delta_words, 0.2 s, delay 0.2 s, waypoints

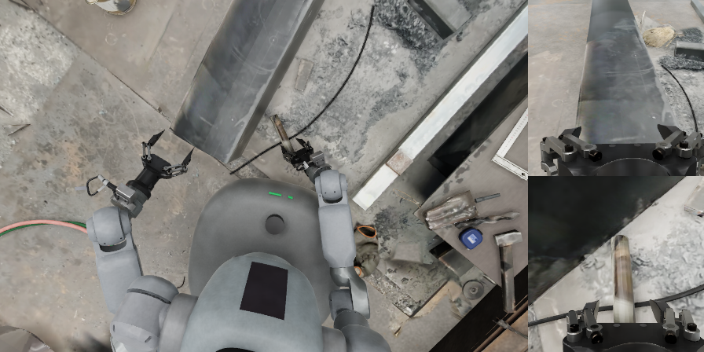R -1 1272 -56, -45 79 41, 87 29 41, 64. L -316 932 -33, 41 59 69, 86 0 -51, 97. Camera 1101, -8 99 -14, 100 8 0

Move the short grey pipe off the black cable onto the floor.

R left 10 down 21 away 6 tipnear 1 ccw 1 tipright 1 close 9
